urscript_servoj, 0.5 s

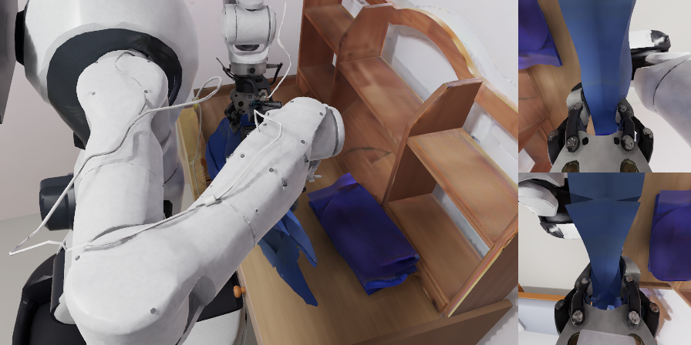R joints 5 6 -1 -139 -1 -46 73, 212 -254 235, -7 33 -94, 100 0 -8, 39. L joints -1 -68 1 -120 3 3 -69, 217 -56 233, -11 -33 -94, -99 6 10, 36. Camera 49 -735 833, 19 68 -71, 96 -28 0
servoj([0.0870, 0.1058, -0.0184, -2.4208, -0.0136, -0.8034, 1.2783]) # right
rq_move(172) # right
servoj([-0.0190, -1.1864, 0.0142, -2.0941, 0.0509, 0.0588, -1.2004]) # left
rq_move(180) # left

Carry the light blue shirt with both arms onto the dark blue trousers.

servoj([0.0327, 0.1546, -0.1040, -2.3121, -0.1426, -1.0014, 1.1777]) # right
rq_move(255) # right
servoj([0.0425, -1.3394, 0.0689, -1.9606, 0.0804, 0.0889, -1.1469]) # left
rq_move(255) # left
